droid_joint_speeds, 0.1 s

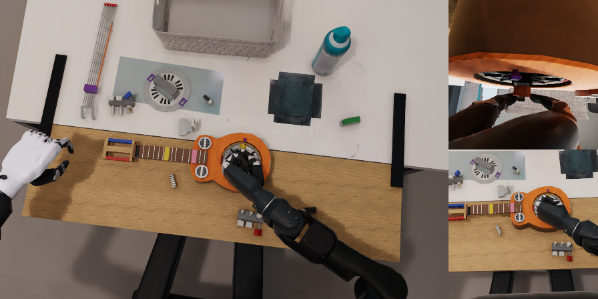R joints -48 -38 67 -3 -113 -4 4, 496 -51 68, 86 0 -51, -4 100 -7, 16, tips -16 98 166, -15 140 177, -33 104 137, -39 104 115, -53 104 115. L joints -17 55 5 -21 23 4 -45, 405 331 175, 5 -52 -85, 91 -33 25, 22, tips 42 109 147, 41 159 145, 50 116 106, 63 116 91, 86 113 82. Camera 297 -33 1038, 20 3 -98, 14 -99 0

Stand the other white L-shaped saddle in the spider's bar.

[-0.05, -0.12, -0.02, -0.45, 0.13, -0.21, 0.34, 0.68, 0.000, 0.000, 0.000, 0.000, 0.000, 0.000, 0.000, 0.000, 0.000, 0.000, 0.000, 0.000, 0.000, 0.000, 0.000, 0.00, 0.00, 0.00, 0.00, 0.00, 0.00, 0.00, 0.63, 0.000, 0.000, 0.000, 0.000, 0.000, 0.000, 0.000, 0.000, 0.000, 0.000, 0.000, 0.000, 0.000, 0.000, 0.000]
